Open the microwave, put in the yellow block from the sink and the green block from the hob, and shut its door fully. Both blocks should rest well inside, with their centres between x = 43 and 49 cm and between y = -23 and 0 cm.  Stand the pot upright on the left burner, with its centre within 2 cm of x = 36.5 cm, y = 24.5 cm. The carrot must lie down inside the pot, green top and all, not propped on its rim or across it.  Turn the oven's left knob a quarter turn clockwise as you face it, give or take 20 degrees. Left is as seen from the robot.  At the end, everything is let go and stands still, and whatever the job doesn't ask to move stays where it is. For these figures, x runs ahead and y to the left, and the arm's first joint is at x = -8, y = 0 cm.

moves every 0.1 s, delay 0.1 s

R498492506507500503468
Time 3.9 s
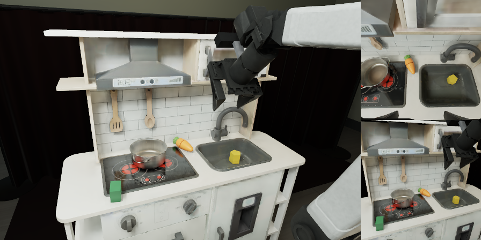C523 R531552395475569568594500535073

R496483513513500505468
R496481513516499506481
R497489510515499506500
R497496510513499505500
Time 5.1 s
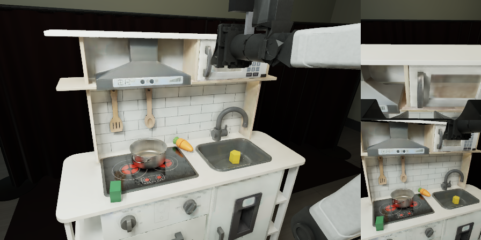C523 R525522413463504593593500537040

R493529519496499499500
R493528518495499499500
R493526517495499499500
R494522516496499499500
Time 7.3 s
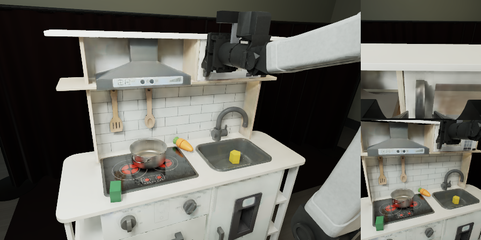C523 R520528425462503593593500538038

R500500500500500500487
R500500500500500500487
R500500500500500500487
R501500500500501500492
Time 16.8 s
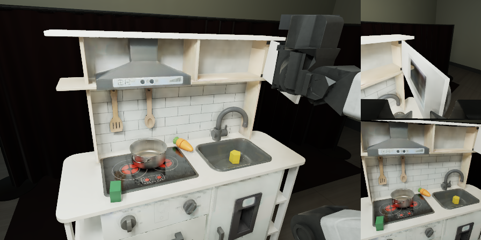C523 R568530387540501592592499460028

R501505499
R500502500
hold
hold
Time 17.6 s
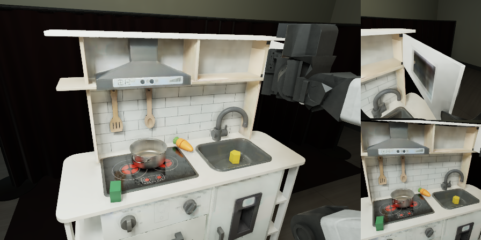C523 R566536388538505592593498462066

R481539522491494504500
R484539525491495505500
R487527519494496504500
R490527518494496504500
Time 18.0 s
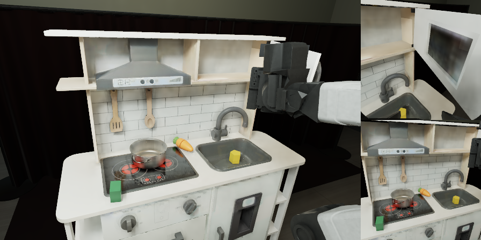C523 R561549394532517593595497468066

R491528521495496504500
R491537524493496503500
R491531518493496502500
R492531518494495502500
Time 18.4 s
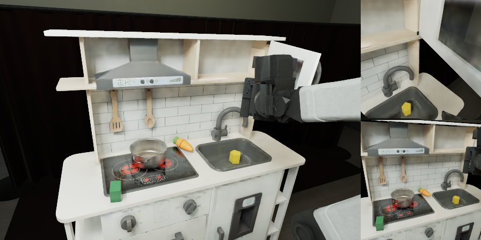C523 R559558400529524593595498470066

R493530521496496503500
R494538524494495502500
R495533516493496501500
R495532517494495501500
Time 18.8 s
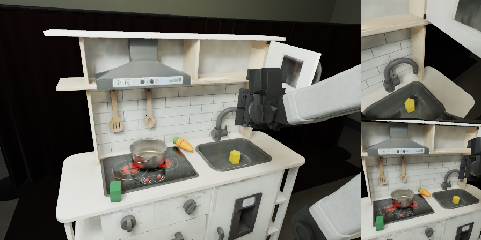C523 R558568407526529592596499473066

R494531521496495502500
R495539523494495501500
R495532516493496500500
R495530517493495501500
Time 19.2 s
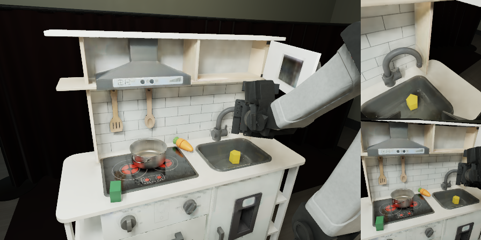C523 R557579412523535591597499476066

R495527523495494502500
R495529529495494502500
R493518527497494501500
R492511526498494501500
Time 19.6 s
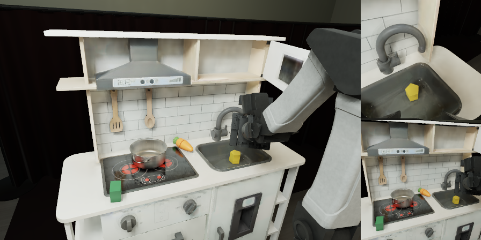C523 R557592416519544588598499480066

R494507526499494501500
R495507525499494501500
R496507522499495500500
R495505520499495500500
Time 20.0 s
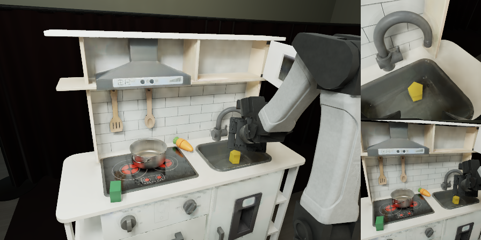C523 R556598420514549586599500483066

R496502519500496499500
R497501518500496499500
R497502517500496499500
R498503516499497499500
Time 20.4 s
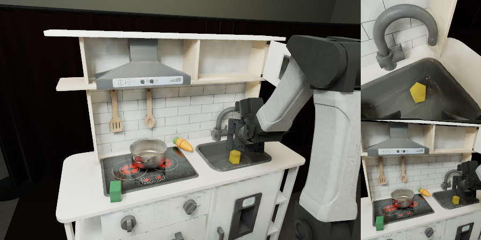C523 R555600422511551585599501486066

R498504515499497499500
R498502514500497499500
R498499513
R498498512
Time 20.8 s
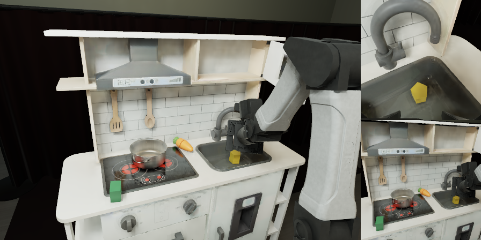C523 R555602423510553584599501488066

R499496512
R499496511
R499497511
R499497509
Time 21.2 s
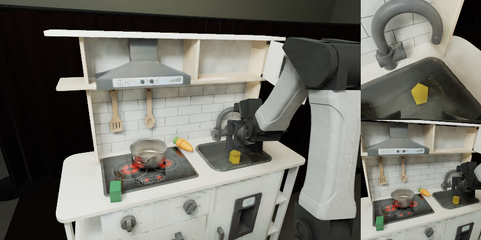C523 R555602425509553584599501489066

R500499505
R500499503
hold
hold
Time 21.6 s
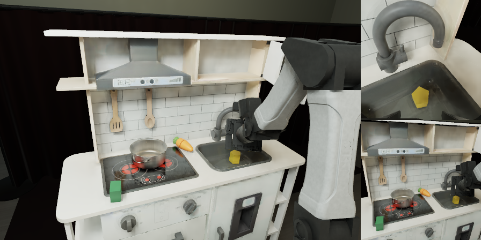C523 R555602426509552585599500490066

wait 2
R501505509500503500505
R502510518500505500505
R503514523500508500500
R504515522500509500500
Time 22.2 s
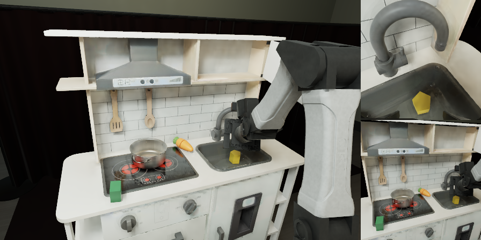C523 R555604430510552585599500489070

R504516517501509501500
R504516513501508501500
R503512506500506501500
R502512502500505500500
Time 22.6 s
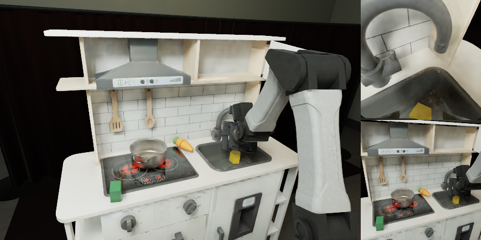C523 R556610437515552584598499483070

R501511502501504500500
R501513501500503500500
R500511499
R500508499
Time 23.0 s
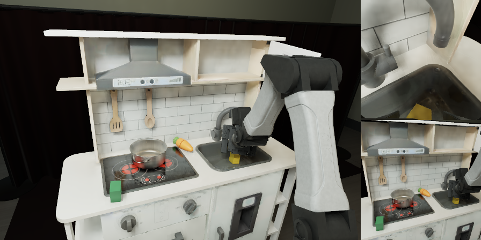C523 R556613437517552584598499481070

R500506501
R500508501
R500510499
R500511499
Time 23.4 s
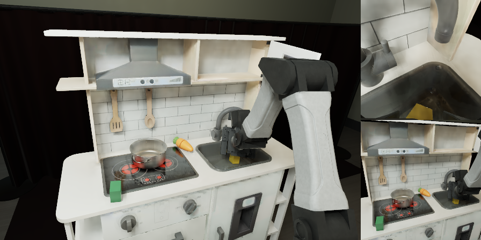C523 R556616438517552584598499481070

R500507499
R500504499
hold
hold
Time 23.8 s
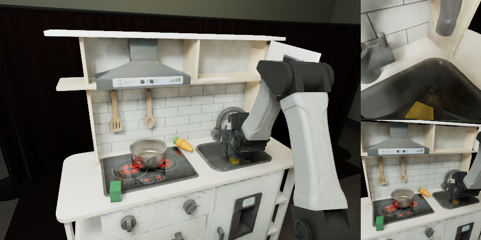C523 R556618438517553583598499481070

hold
hold
hold
hold
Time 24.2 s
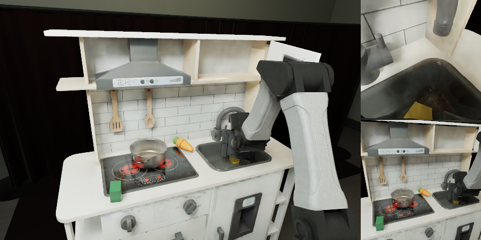C523 R557618438518552583598499479070

hold
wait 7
R500501499500500500492
R500501499500500500492
R500501499500500500483
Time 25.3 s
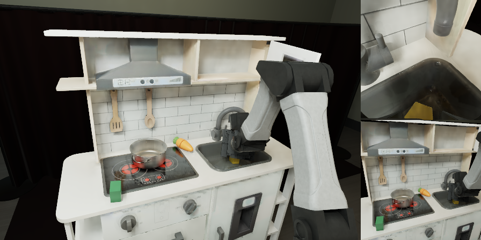C523 R557618438518552583598500479061

R500501498500500500483
R500501498500500500483
R500502498499500500483
R500502498499500500492
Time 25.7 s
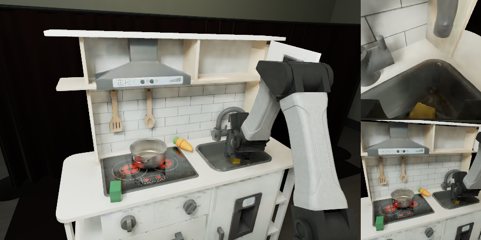C523 R556617438518551584598500479037

R501502498499500500483
R501502498499500500492
R501502498499500500492
R500490498501500500492
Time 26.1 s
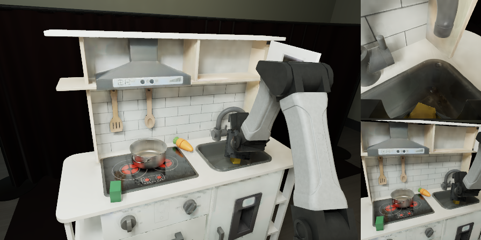C523 R556617438518551584598500479035

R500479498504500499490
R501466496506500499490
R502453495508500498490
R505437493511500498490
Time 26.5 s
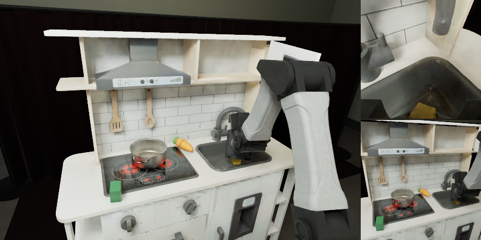C523 R557616436518552584598499479035

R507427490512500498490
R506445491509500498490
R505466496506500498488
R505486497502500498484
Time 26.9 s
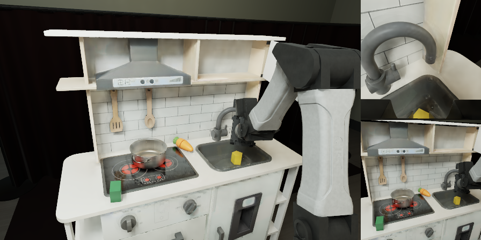C523 R557599435518543588598502479019

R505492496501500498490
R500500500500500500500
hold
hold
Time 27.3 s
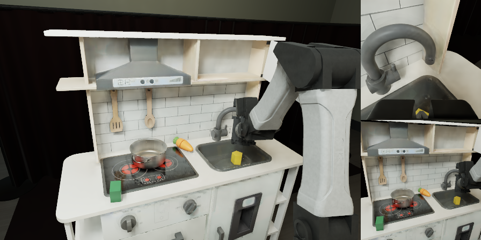C523 R557599434518543588598501479000

hold
R500499501500500500540
R500499501500500500540
R500499501500500500540
R500499501500500500537
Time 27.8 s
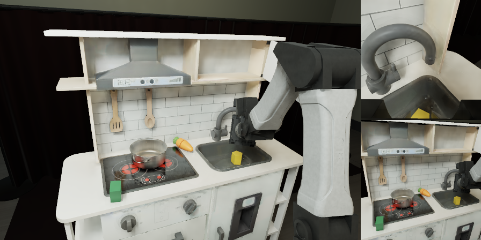C523 R557599434518543588598501479041

R500499501500500500522
R500498501501500500508
R500498501
R500498501
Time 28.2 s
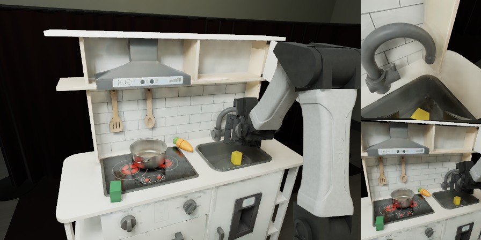C523 R557599434518544588598501479070

hold
hold
hold
R500510502494504501500
R501521503487508503500
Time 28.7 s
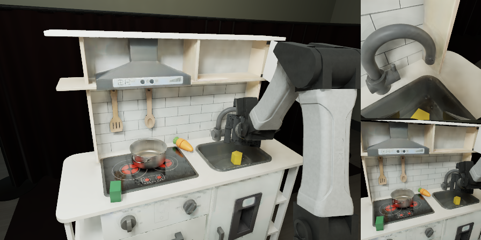C523 R557600434519544588598501479070

R500527507486509504500
R499526510490509504500
R499518507495506503500
R499517505498504502500
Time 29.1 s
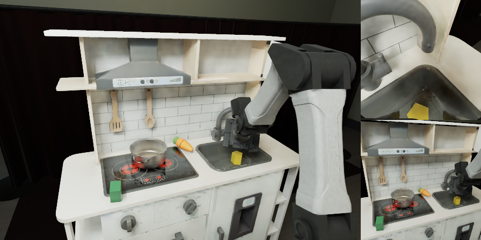C523 R558608435524557578596499472070

R499516504499502502500
R498517505
R499513504
R499510505
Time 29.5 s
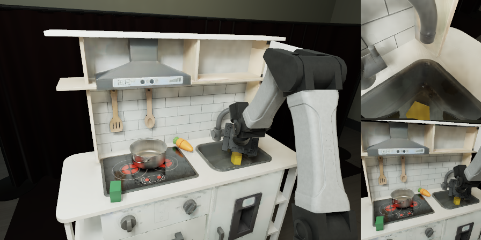C523 R558612435525559577595499470070

R499509505
R499511505
R499513504
R499512504
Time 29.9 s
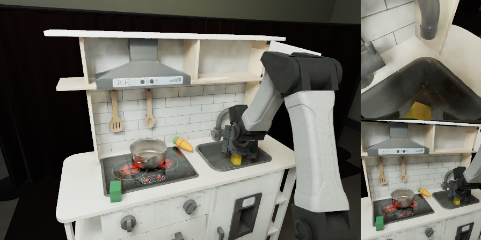C523 R558615435525559577595499470070

R500510504
R500507504
R500505504
R500504504
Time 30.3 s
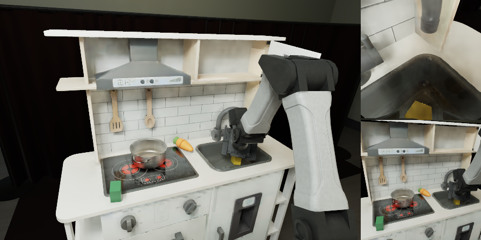C523 R558617435525559577595499470070

R500503504
R499503503
R499501502
hold
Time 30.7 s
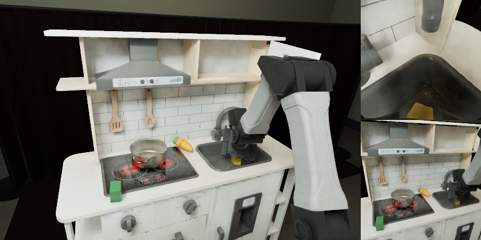C523 R558618436525559577595499469070

hold
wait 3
R499501499500500500492
R500501499500500500492
R500501499500500500483
